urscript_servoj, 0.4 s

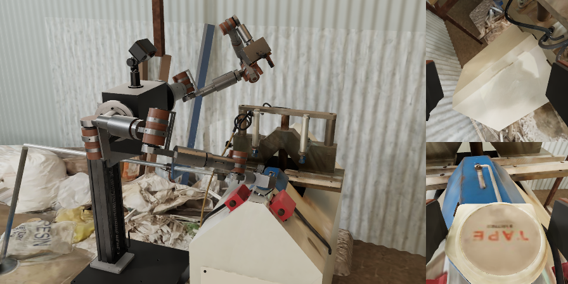R joints 6 56 -24 -64 -1 -39 91, 613 -165 100, 16 90 -41, 98 -17 0, 70. L joints -29 54 -40 -94 -83 129 -25, 470 413 440, 58 -3 -81, -52 -78 -35, 72. Camera 941 -1677 821, -32 88 -34, 94 34 0
servoj([0.1051, 0.9721, -0.4260, -1.1212, -0.0243, -0.6847, 1.5948]) # right
rq_move(8) # right
servoj([-0.5009, 0.9392, -0.7015, -1.6425, -1.4507, 2.2578, -0.4383]) # left
rq_move(0) # left

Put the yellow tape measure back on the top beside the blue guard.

servoj([0.1240, 0.9672, -0.4328, -1.1276, -0.0246, -0.6885, 1.6069]) # right
rq_move(0) # right
